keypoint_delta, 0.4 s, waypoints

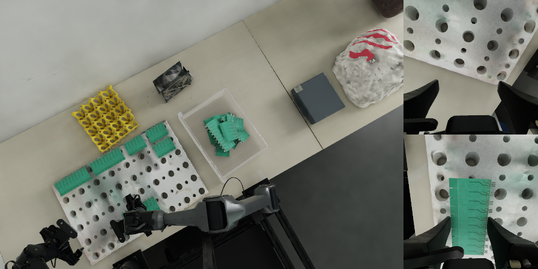R -233 1020 -145, -13 99 -1, -50 -6 86, 59. L -478 983 -240, 1 100 -1, 76 -2 -64, 99. Camera 1111, 0 99 15, 100 0 0

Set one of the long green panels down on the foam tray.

R478531463484499541524503470 L500501500500500499501500500
